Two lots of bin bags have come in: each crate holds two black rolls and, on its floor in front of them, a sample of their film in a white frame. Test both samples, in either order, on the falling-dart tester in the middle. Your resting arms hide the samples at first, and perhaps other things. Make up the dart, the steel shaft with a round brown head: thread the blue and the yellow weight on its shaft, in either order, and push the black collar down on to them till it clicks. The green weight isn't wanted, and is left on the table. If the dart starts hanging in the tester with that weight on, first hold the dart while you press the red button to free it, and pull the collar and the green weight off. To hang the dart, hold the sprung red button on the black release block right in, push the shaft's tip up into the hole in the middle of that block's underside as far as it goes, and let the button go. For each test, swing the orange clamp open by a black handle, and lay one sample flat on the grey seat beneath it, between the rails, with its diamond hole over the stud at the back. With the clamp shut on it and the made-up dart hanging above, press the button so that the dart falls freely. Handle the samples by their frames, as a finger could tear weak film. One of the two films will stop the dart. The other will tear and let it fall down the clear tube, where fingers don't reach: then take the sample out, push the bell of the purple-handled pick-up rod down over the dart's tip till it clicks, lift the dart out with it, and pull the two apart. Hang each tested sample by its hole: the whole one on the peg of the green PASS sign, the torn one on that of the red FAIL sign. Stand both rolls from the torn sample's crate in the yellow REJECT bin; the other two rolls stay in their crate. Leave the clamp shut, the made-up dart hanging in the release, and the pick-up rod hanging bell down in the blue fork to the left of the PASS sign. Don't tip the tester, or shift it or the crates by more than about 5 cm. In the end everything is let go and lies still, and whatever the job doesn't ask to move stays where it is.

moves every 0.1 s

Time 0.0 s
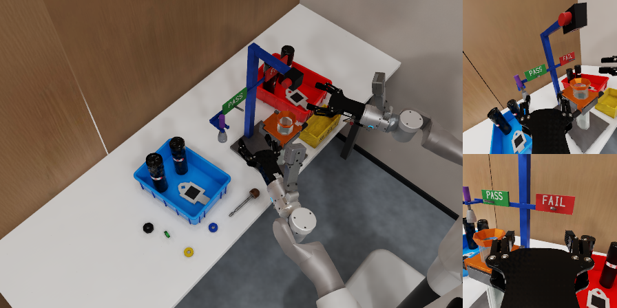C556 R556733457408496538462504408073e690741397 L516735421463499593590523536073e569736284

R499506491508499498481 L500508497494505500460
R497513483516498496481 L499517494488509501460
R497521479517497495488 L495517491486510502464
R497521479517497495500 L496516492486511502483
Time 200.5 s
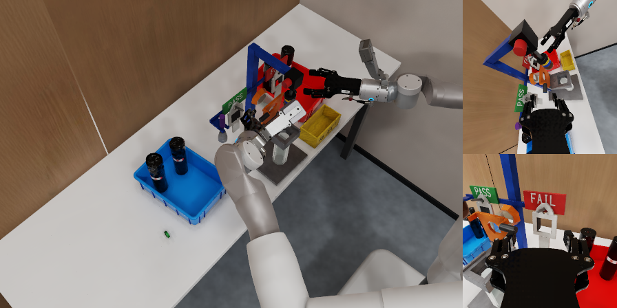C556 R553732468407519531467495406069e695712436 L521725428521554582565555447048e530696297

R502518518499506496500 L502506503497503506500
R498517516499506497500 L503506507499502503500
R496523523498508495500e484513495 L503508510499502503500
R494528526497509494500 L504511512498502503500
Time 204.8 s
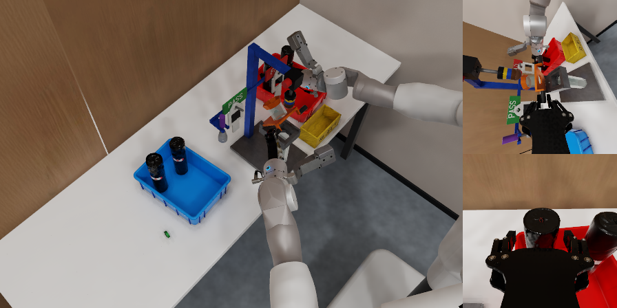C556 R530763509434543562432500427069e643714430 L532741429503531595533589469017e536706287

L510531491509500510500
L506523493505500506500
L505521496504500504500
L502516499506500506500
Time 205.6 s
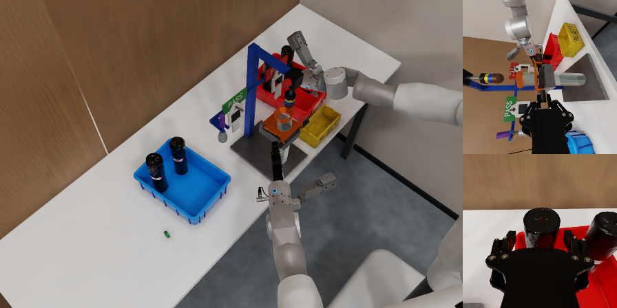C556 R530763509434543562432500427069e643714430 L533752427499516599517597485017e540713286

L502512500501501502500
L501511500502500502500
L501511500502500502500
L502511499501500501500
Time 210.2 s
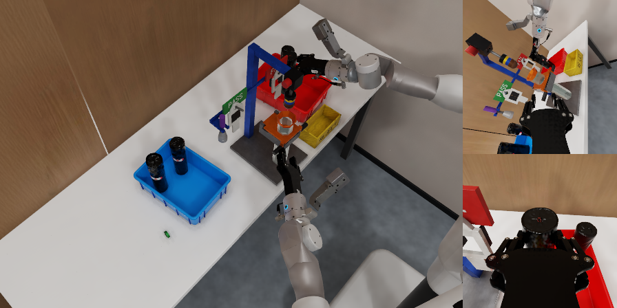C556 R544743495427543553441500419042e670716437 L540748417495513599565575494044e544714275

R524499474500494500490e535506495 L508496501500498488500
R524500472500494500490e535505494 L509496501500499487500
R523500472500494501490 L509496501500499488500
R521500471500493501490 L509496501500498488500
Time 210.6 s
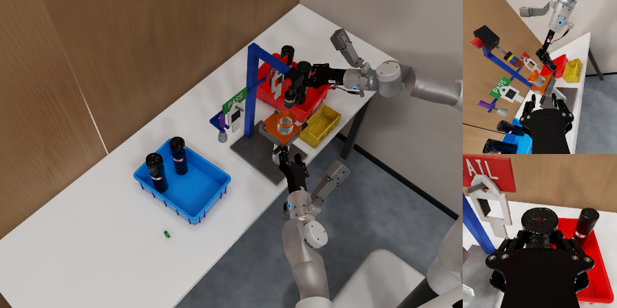C556 R554743484422543547448500414042e684717435 L543746418494514599578562496044e545715274

R520500470500493500490 L509496501500498487500
R519500470500494500490 L509496500500498488500
R518501469500494500490 L508496500500498488500
R518503468500494500490 L509495501500498486500
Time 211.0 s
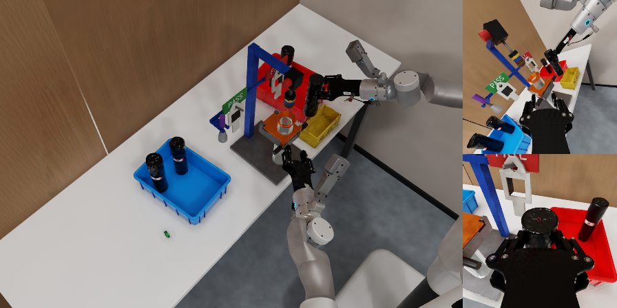C556 R562744472419543540456500410042e695714434 L545744418493515599588547499044e546716274

R515503471500494501490 L508496501500498488500
R510514479500496501490 L510495501500498486500
R507524487500498500490 L511494501500497484500
R504520491 L508495501500498490500
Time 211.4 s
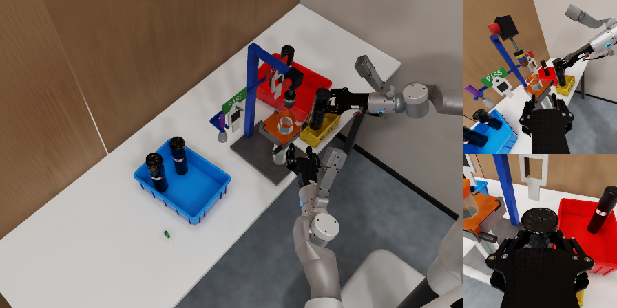C556 R566750464417543535461500408042e701713432 L548741419493516598596529502044e547718274

R501517497 L507497500500499492500
R499515500 L506498500500499491500
R500518499 L506497500500499491500
R499514499 L505498500500499493500
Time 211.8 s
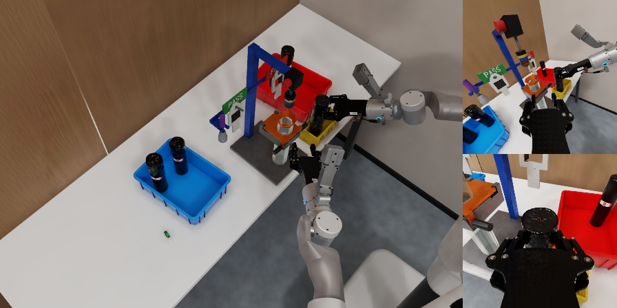C556 R566757464417543535461500408043e701715431 L550740419493517598598517504044e549719273

R499510499 L504498501500499495500
R499507500 L505499501500499494500
R499506500 L505498500501499492500
R499506500 L505498500500499492500
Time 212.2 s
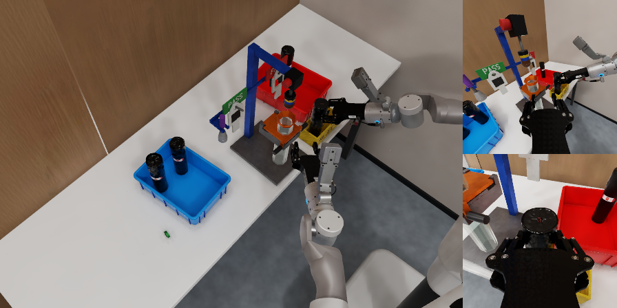C556 R566760464417543535461500408043e700716431 L551739419493517598599509506044e549720273

R499507499e499507495 L505498500500499493500
R499506499e499507495 L506497501500499493500e507507500
R499504500 L504499500500499495500e507506500
L503500500
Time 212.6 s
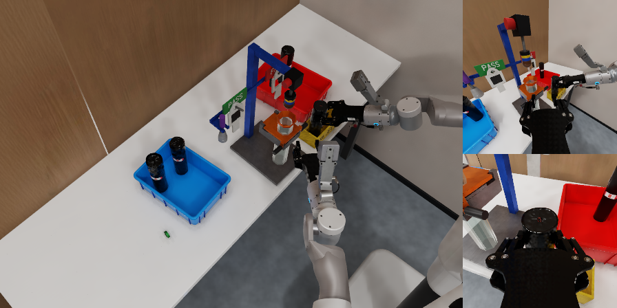C556 R566763464417542535461499408043e700718429 L552738419493517598600500507044e551722273

L502501500
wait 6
R500500500500500500514
R500500500500500500514
R500500500500500500512
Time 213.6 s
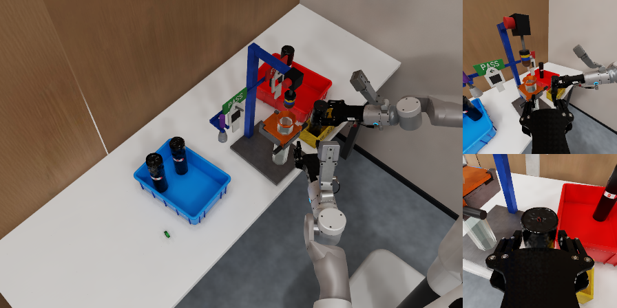C556 R566763464417542535461500408054e700718429 L553738419493517598600500507044e552722273

hold
hold
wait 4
R503488498
R506477497
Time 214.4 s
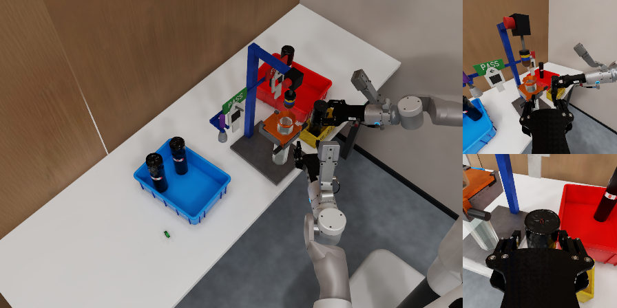C556 R566760463417543535461499408055e701717430 L553738419493517598600500507044e552722273

R515463498
R522455498501501500500
R521469510502504500500
R518487522501506500500
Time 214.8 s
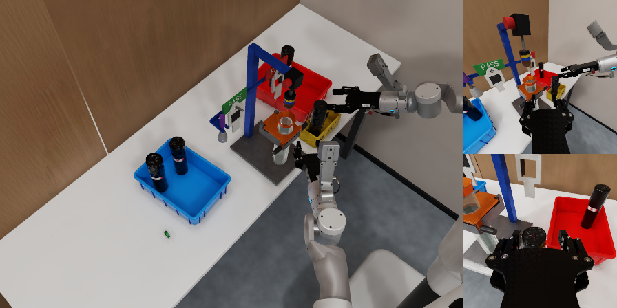C556 R573747464417542537459500409055e708709431 L553738419493517598600500507044e552722273

R506503529500505500500
R494508534501505500500
R488511535500505500500
R491506524
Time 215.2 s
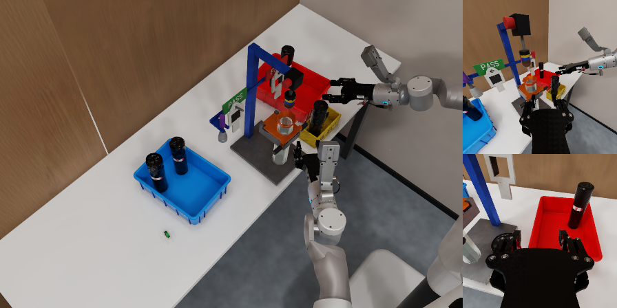C556 R572750477420542543453500412055e703712432 L553738419493517598600500507044e552722273

R492506525500503500500
R489509530500504500500
R488511534500505500500
R492507523
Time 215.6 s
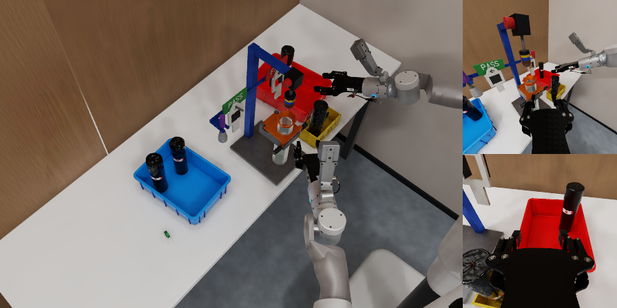C556 R568753487422542546449500414055e697716433 L553738419493517598600500507044e552722273

R492507524500503500500
R489509530500504500500
R488510535500504500500
R492506524
